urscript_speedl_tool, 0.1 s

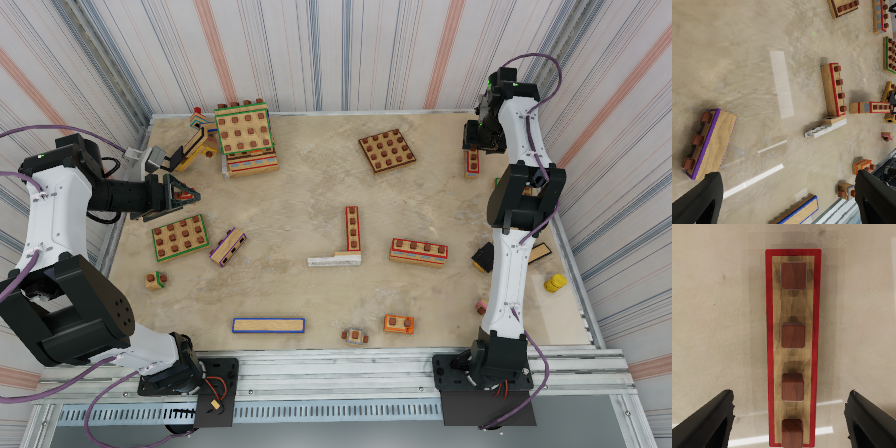R 370 777 669, 4 97 25, 99 1 -16, 57. L -307 628 410, 66 67 34, 74 -65 -14, 69. Camera 845, -1 87 49, 100 1 0

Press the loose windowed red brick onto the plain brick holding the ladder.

speedl(in_tool([0.011, 0.008, 0.067, -0.01, 0.04, 0.00]), a=5) # right
rq_move(93) # right
speedl(in_tool([0.000, 0.000, 0.000, 0.00, 0.00, 0.00]), a=5) # left
rq_move(59) # left
